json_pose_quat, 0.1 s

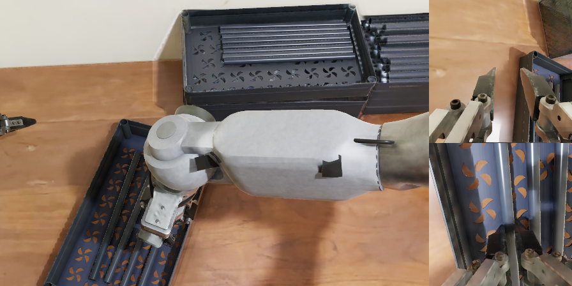R 445 65 17, 6 16 -99, 31 94 17, 11. L 590 303 130, 52 -55 -66, -14 -81 57, 26. Camera 109 -17 880, 50 -1 -86, -2 -100 0
{"right": {"position": [0.445, 0.065, 0.017], "rotation": [0.016, 0.157, 0.984, 0.084], "gripper": 0.011}, "left": {"position": [0.590, 0.303, 0.130], "rotation": [0.308, 0.910, 0.016, 0.278], "gripper": 0.026}}

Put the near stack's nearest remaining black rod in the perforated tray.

{"right": {"position": [0.445, 0.066, 0.017], "rotation": [0.014, 0.157, 0.984, 0.084], "gripper": 0.024}, "left": {"position": [0.590, 0.304, 0.130], "rotation": [0.308, 0.910, 0.015, 0.277]}}
